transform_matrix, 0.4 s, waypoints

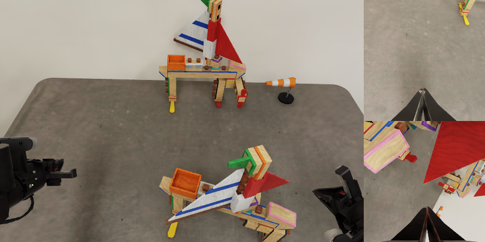R 205 -257 278, 69 28 -66, 51 46 73, 0. L 294 299 210, 77 -12 -63, -4 -99 14, 0. Camera 6 11 716, 65 0 -76, 2 -100 1
right matrix: -0.509 0.508 0.694 0.205 0.842 0.462 0.279 -0.257 -0.179 0.727 -0.663 0.278; gripper: 0.000
left matrix: 0.642 -0.041 0.765 0.294 0.082 -0.989 -0.122 0.299 0.762 0.141 -0.632 0.210; gripper: 0.000

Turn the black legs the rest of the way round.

right matrix: -0.273 0.580 0.768 0.241 0.940 0.332 0.083 -0.314 -0.207 0.744 -0.635 0.264
left matrix: 0.749 -0.128 0.650 0.339 0.155 -0.920 -0.360 0.230 0.644 0.370 -0.670 0.253
